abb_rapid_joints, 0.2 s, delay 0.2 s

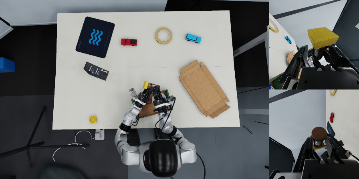R joints -27 2 36 -32 86 -36 -46, 335 -5 216, 96 26 -6, -12 23 -97, 31. L joints -24 20 -17 -12 -99 10 -7, 345 15 215, 73 -57 38, -45 1 89, 55. Camera 224 109 1222, 11 0 -99, -4 -100 0
T_ROB_R: MoveAbsJ [-26.7,1.5,35.5,-31.8,86.4,-35.7,-46.2], vmax, fine, tool0;
T_ROB_R: g_MoveTo 31.1;
T_ROB_L: MoveAbsJ [-23.7,20.5,-17.0,-11.6,-98.7,9.8,-7.2], vmax, fine, tool0;
T_ROB_L: g_MoveTo 54.8;

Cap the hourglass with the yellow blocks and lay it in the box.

T_ROB_R: g_MoveTo 0.0;
T_ROB_L: MoveAbsJ [-24.2,20.5,-17.3,-11.8,-98.6,9.9,-7.1], vmax, fine, tool0;
T_ROB_L: g_MoveTo 54.9;
